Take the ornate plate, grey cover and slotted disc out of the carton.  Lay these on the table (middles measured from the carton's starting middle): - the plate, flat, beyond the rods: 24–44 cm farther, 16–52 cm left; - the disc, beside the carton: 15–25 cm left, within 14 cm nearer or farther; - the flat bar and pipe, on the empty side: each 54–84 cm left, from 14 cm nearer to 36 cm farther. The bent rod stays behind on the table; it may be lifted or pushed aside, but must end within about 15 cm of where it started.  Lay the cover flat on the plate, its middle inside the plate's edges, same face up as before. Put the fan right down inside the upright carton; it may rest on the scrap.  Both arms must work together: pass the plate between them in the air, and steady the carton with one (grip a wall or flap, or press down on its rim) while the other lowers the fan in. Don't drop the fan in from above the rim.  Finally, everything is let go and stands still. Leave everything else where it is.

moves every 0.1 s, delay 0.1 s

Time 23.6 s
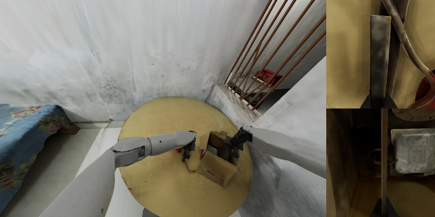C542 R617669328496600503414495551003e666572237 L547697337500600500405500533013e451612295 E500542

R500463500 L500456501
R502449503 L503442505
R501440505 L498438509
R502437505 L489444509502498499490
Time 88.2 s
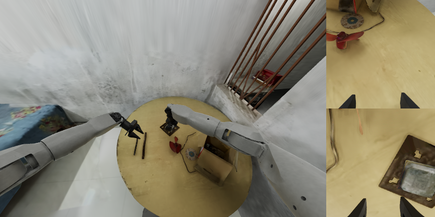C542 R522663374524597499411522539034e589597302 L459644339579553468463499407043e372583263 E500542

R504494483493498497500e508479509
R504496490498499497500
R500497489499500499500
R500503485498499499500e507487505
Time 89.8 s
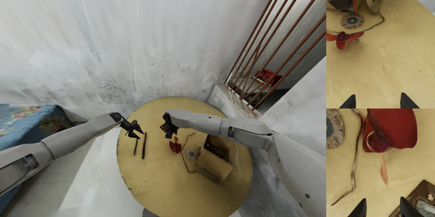C542 R521668358528596490410529533034e593589305 L459644339579553468463499407043e372583263 E500542

hold
R502509500499501500500
R504518498498502499500
R504523497
R503522496
R501516497
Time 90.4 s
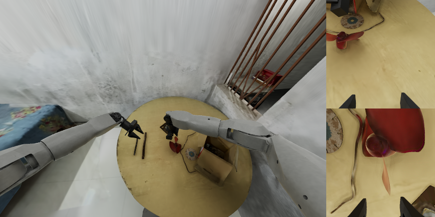C542 R523675357528595487411531535034e593591304 L459644339579553468463499407043e372583263 E500542

R501512498
R502509500
R502509500
R502508499e498509496
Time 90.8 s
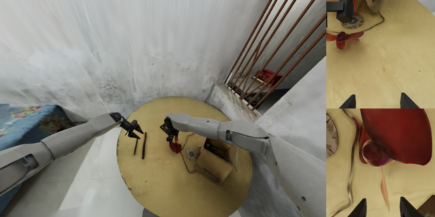C542 R524679356528595487411530535034e592594303 L459644339579553468463499407043e372583263 E500542

R501507499e498510495
R501509497
R503508499
R502505501
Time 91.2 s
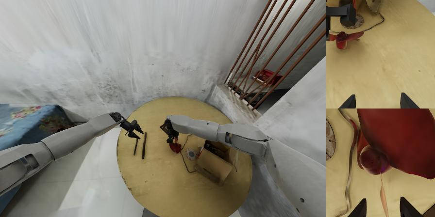C542 R525682355528595487411531534034e592596301 L459644339579553468463499407043e372583263 E500542

R500502501
hold
hold
hold
R500500501500500500467 L500500500500500500460
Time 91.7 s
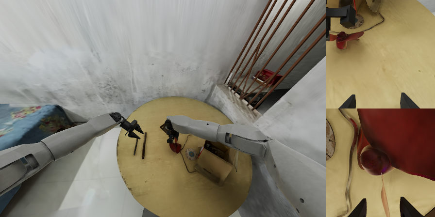C542 R525683356528595487411531534034e592597301 L459644339579553468463499407043e372583263 E500542

R500500501500501500467 L500500500500500500460
R499500500500500500482 L500500500500500500473
R498501500 L500500500500500500493
R497501500
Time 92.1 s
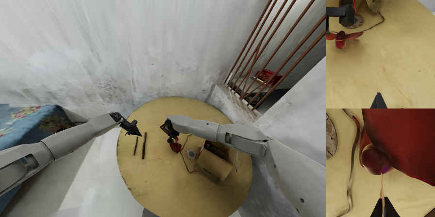C542 R526682356529595487412532534002e592597301 L459644339579553468463499407000e372583263 E500542

R497501500
R497501500
R498501500
hold
hold
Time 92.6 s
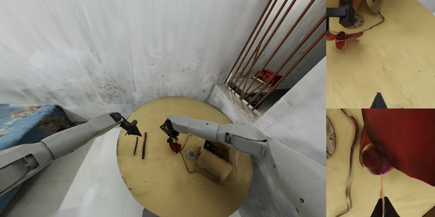C542 R525682356529595487411531534002e592597301 L459644339579553468463499407000e372583263 E500542

hold
R499489500
R497478500
R500466501500501500499
R505458502501502500500
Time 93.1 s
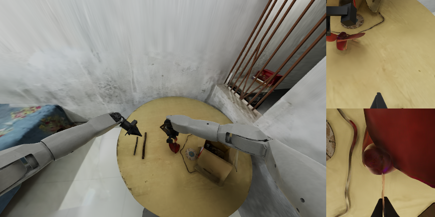C542 R522678354526596487411529534002e594595302 L459644339579553468463499407000e372583263 E500542

R510462505
R516464505501502500500
R516462501501502501500
R518459499501503501500e527472503
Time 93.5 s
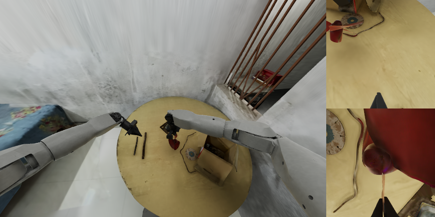C542 R523665355522597489410525537001e599589303 L459644339579553468463499407000e372583263 E500542

R516471502e518474504
R515467507503502500500
R513464503502502502500
R516460499502502502500
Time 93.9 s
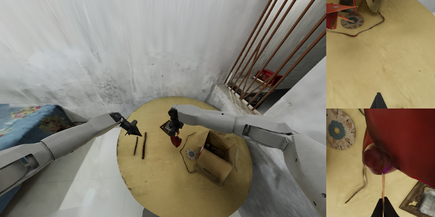C542 R526654354518598491411520540001e606581303 L459644339579553468463499407000e372583263 E500542

R516472502e517477501
R519471502501502499500e519474500 L508500500
R520465499501502501500 L515500499
R522460497502503502500 L520500499
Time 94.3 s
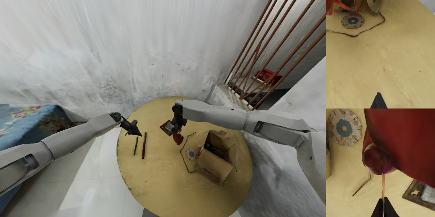C542 R529643354514599492411516542001e614574302 L461644339579552469464500407000e372583263 E500542

R521473501501503500500 L515500499
R525478499500503499500e521480493 L518500499
R529476494500502499500e525477490 L524500499
R529475494501502499500 L523500499
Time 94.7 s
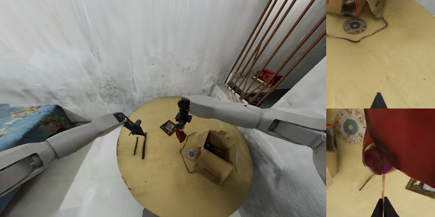C542 R536635352511599493412513546001e622569299 L468643339579552469464499407000e374585265 E500542

R534476498501503499500 L529499498
R537481495500503499500 L533500500
R541487490499502498500 L538499499
R543489489499502497500 L540498499
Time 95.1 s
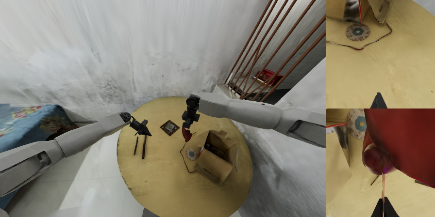C542 R547629351509599494414510549001e631565293 L480643340580552469464500407000e378587269 E500542

R543491490499502497500 L539498498e517514512
R542493490499502497500 L537499499e518515512
R542496489499502497500 L538500498
R542496489499502497500 L538502496
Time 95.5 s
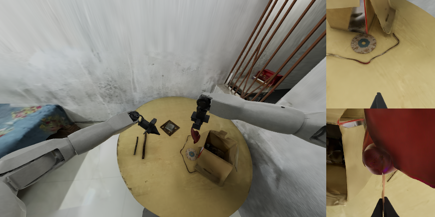C542 R561628347509599494415511552001e641563285 L494641340580552469464501407000e384591274 E500542

R542496489499502497500 L538502496
R542496489498502497500 L539500497
R542496489498502497500 L538500498
R542497489499502497500 L538500497
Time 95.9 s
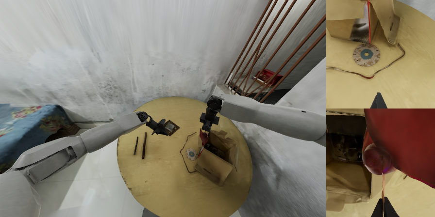C542 R574627343510599493416512553001e649562275 L509642339580552469464500407000e392595279 E500542

R542497489499502497500 L538500498e525514512
R542497489499502497500 L538499499e526514512
R542496489499502497500 L540499498500501500500
R541496488499502497500 L538501498
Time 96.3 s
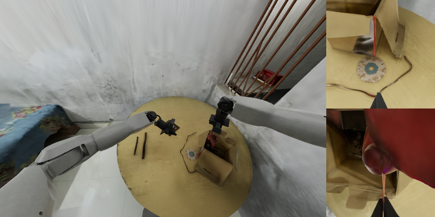C542 R586627340511599492418514555001e655560267 L522640339579552469463500407000e399598283 E500542

R540497489499502497500 L537502497
R538497489499501497500 L537502497
R533497490499501497500 L537503496
R529497491499501497500 L537505495e528514507
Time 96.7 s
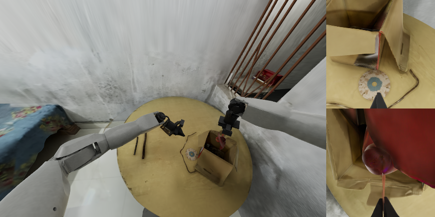C542 R600627336512599491419515557001e661559257 L538641337579552468463500407000e410602288 E500542

R525497493499501497500 L537506493e528515505
R521497494 L537508491
R515497495 L536511488
R509497497 L535512488
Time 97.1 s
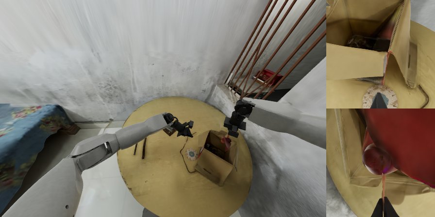C542 R606627334512599491420515558001e663558253 L552643335579552468463500407000e420606291 E500542

R506497498 L535511488
R505497498 L535511488
R505497498 L534511487
R505497498 L530510488
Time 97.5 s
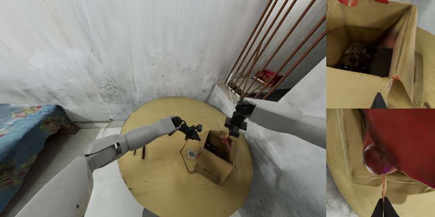C542 R607627334512599491420515558001e663558252 L565647331579552468463500407000e429610292 E500542

R504497498 L521508492
R503498499 L515510495e515510496
R502498500 L512513496e513510495
L510515494
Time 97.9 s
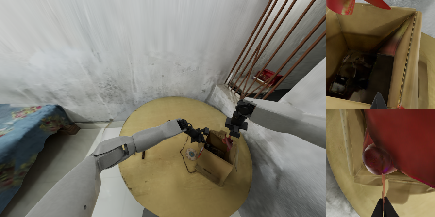C542 R608627334514599490420517558001e663558252 L572650329579552468462500407000e435612292 E500542

L506509496
L504508498
L502509499
L501511500
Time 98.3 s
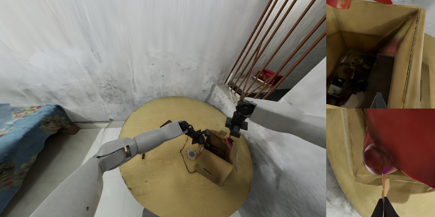C542 R608627334514599490420517558001e663558252 L574653328579552468463500407000e437614291 E500542

L501511498
L501510498
L501512498
L500512498
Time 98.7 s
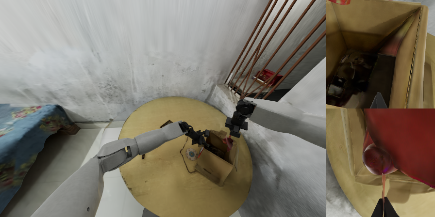C542 R608627334514599490420517558001e663558252 L575654328580551468462501407000e438615291 E500542

L499511498
L498511498
L498511498
L498511498
L498510498
L498510498
L498510498
L498510498
L498510498
L499509498
L498510499
L498509499
L498509498
L498510498
R500511500 L498510499
R500523500 L498510499
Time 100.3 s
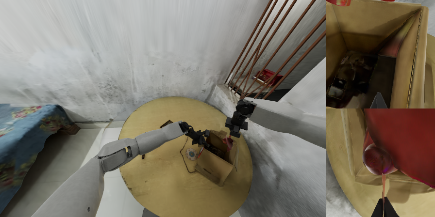C542 R608627334514599490420517557001e663558252 L575654328580551467462501408000e438615290 E500542

R499533499 L498509498
R499539497 L498509498
R499539498 L498510499
R499537499e495521502 L498509499
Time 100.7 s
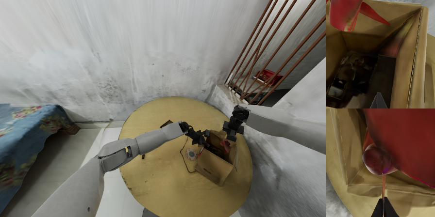C542 R608640334514599491420517557001e662562253 L575654328580551467462501408000e438615290 E500542

R498537498e495523502 L498509498
R498542497e494523502 L498510498
R499547495 L498510499
R498546493 L498509499
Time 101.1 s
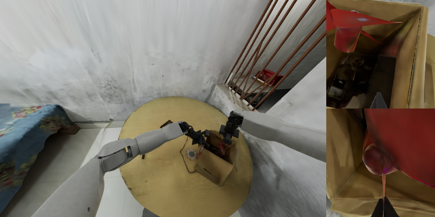C542 R608651335514599492420517557001e661567254 L575654328580551467462501408000e439615290 E500542

R498539497 L498509499
R498534499 L498510499
R498522500e495516501 L498510498
R498519499e495516499 L498509499
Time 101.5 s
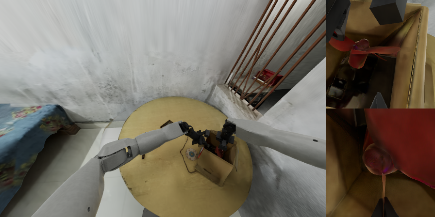C542 R608666334514599491420517557001e658573256 L575654328580551467462501408000e439615290 E500542

R499523496 L498509499
R500525493 L498509499
R499519496 L498510499
R498513499 L498509499
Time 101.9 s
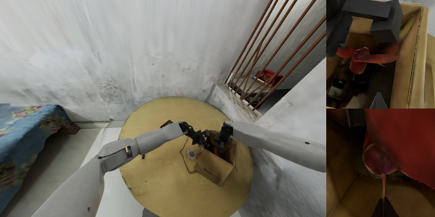C542 R608673333515598490420518557001e657577256 L575654328580551467462501408000e439615290 E500542

R498510501 L498510499
R499507500 L498510499
R499508499 L498509499
R499509499 L498510499
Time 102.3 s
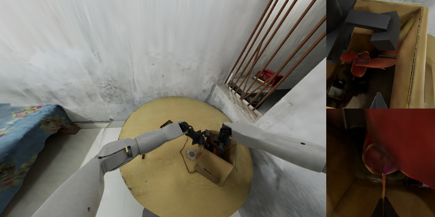C542 R608675334515598490420518557001e656578257 L575654328580550467462501408000e439615290 E500542

R499510499 L498509499
R498509499 L498509499
R498507499 L498510499
R499504499 L498510499
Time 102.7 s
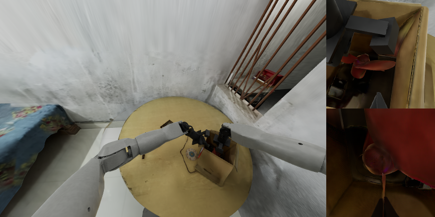C542 R608677334515598490420518557001e656579257 L575654328580550467462501408000e439615290 E500542

R498503499 L497509499
R498503499 L497510499
R498503499 L498510499
R498503499 L498509499
R498503499 L497509499
R498502499 L497510499
R498502499 L498509499
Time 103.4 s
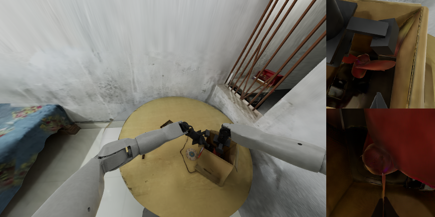C542 R608678334515598490420518557001e656580257 L575654328580550467462501408000e439615290 E500542

R498501500 L498509499
R498501500 L497510499
L497510499
L498509499
R499501500500500501530 L498509499500500502524
R499500500500500501530 L498510499500500502524
R503499498499500499521 L498510501501499502518
R505498499 L497508503
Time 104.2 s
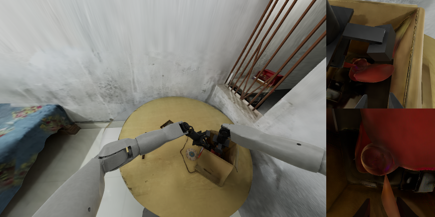C542 R607678334513599491419516557029e656580257 L576654326580550466460500408023e439615290 E500542

R503498500 L497508503
R502498500 L496508503
R502499501 L497508502
R502499501 L497508503
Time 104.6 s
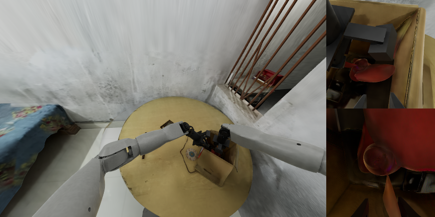C542 R608678334514599491420517557029e656579257 L576654326580550466460500408023e439615290 E500542

L496508503
L496508503
L497508503
R499489501 L497508503
R497478502 L496508503
R496467504 L496508503
R494461508 L497508503
R495460505 L497508503
